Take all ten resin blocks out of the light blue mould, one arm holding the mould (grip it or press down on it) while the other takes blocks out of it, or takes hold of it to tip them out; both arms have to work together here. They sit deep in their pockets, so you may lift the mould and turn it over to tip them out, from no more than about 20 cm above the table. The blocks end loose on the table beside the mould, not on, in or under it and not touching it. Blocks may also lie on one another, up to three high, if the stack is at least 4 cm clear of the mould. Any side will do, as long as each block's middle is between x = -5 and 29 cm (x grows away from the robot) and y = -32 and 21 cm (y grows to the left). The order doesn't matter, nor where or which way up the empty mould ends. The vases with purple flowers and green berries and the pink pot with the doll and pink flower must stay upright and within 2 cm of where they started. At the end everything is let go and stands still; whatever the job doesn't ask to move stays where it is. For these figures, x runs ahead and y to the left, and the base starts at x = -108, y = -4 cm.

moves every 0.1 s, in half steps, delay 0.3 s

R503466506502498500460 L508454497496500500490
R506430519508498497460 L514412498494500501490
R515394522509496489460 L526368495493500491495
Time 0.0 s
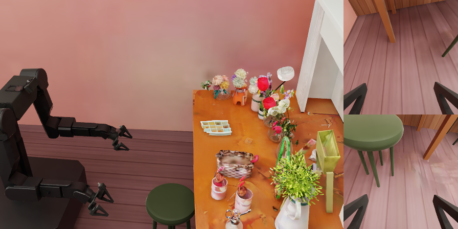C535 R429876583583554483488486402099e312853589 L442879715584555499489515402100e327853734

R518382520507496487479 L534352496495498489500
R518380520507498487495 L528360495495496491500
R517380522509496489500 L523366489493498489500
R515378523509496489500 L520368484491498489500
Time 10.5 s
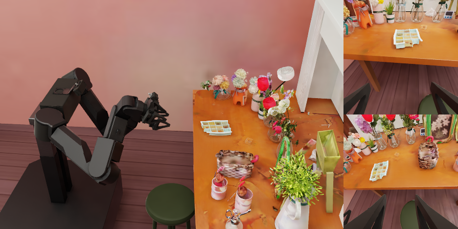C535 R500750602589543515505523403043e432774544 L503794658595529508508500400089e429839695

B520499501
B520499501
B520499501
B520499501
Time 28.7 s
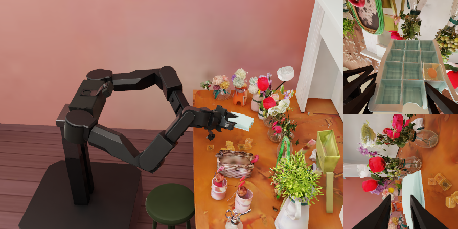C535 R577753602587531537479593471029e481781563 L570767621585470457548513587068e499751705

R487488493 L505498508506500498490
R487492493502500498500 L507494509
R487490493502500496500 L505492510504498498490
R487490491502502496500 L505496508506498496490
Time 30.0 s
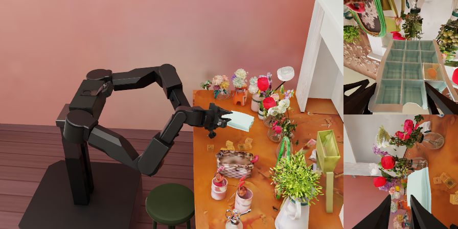C535 R571747599590524536485595474029e480785562 L570767621583470453550503587068e498748704

hold
hold
hold
hold
R510484523489498507471 L500498500508502497490
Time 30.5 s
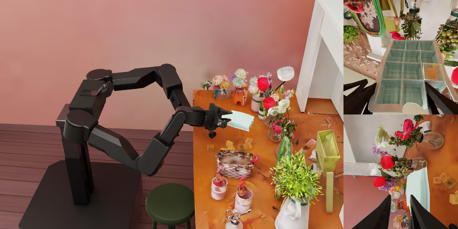C535 R571747599590524536485595474029e480784562 L570767621583470454549503587068e498748705

R522470546475496514471 L500498500514504495490
R529448562467496515485 L500498500517502493490
R527444562465498515500 L500500500517502493490
R529470558465500517500 L498502496512502495490
R532488549465502519500 L498502496
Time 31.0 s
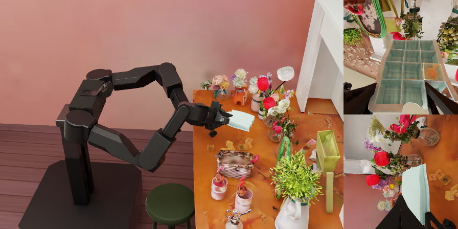C535 R572746605587534536479591465000e482776563 L571766621582471451550496586068e498746704

R532494547465502519500 L498504496
R532492547465502517500 L496502494
R530494546465502517500 L498502496
R530498542463502517500 L498502494
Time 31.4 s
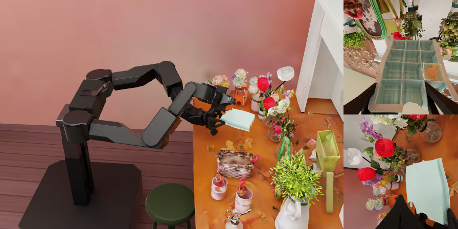C535 R577742618580553530469578446000e485752574 L571766622581471449550489586068e497744704

R519526514477506510500 L498502496
R509550487490510503500 L498502496
R506568477 L498502496
R506578475 L498502496
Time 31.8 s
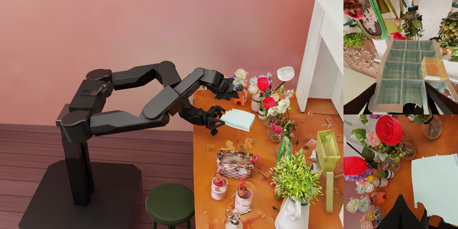C535 R582743631571567520464560429000e486736590 L571766622581471449550489586068e497744704

R501566488 L498502496e502508506
R498554498e510564477 L498502496e502508506
R498496498e504516494
R498454496 L498494500
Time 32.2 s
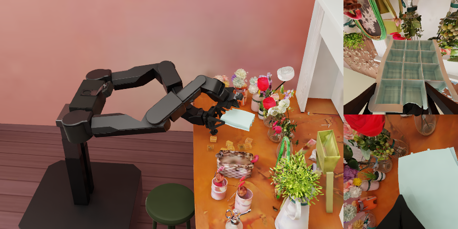C535 R583758630570569516460558429000e488744590 L571766622581471449550488586068e497744704

R503430492 L500490500
R498412476507504487500 L500494500
R488420475513502485500
R484428471517500487500
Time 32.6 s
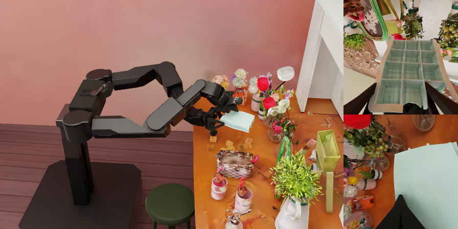C535 R583759629570569517460558429000e489748588 L571767622581472448551488585068e497745704

R483450439523506482530
R478468432528506478530
R473496436532502479523
R471504438532502479505
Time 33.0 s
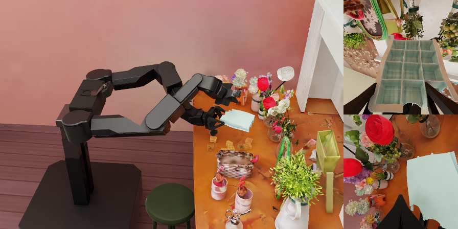C535 R581746626575562523464567435003e487747583 L571767621581472448551489586068e497745705

R470494450530500477500
R472488454524502480500
R479490460519502484500
R488490477509500489500
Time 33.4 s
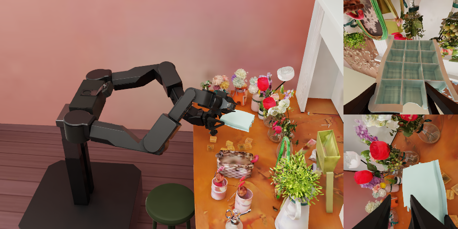C535 R577746613583545532472584454029e486764570 L571766622581471448551489586068e497745705

R490494477507502491500
R490496475509502491500
R490500473509502491500
R494504470507504493500
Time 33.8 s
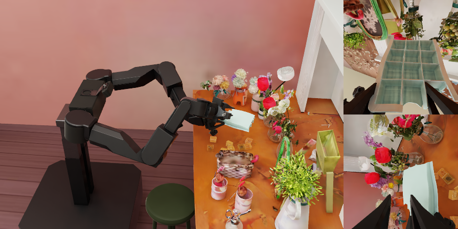C535 R573746608586535536479591464029e483776566 L571766622581471448551489586068e497745705

R492496477505504494500
R492496479505502494500
R492496479505502494500
R494500474506504496500
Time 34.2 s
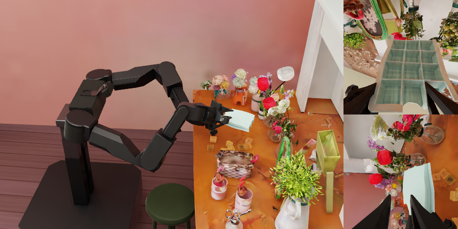C535 R572748604588529538482594470029e482782565 L571766622581471448551489586068e497745705

R495496482
R497492488
R497490490
R499492490
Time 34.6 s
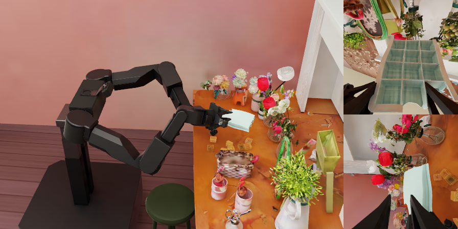C535 R571749602589525539484595474029e481786565 L571766622581471448551489586068e497745705

R499492490
R499492488
R499494490
R500494494
R500496500
R498496500
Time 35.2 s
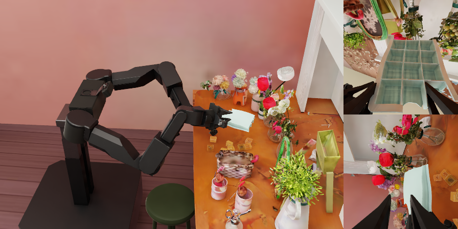C535 R571748601589525538484595475029e481786564 L571766622581471448551489586068e497745705

hold
hold
hold
hold
L499500510484498505490
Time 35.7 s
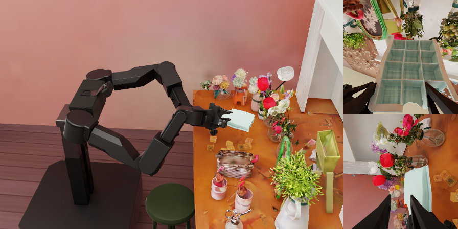C535 R571748601589524538485596474029e480786564 L571766622581471448551489586068e497745705

L498500520469496509490
L498510526461496513490
L498522526463496517490
L498516524463498515490
L496504522461498511490
L498508524461496513490
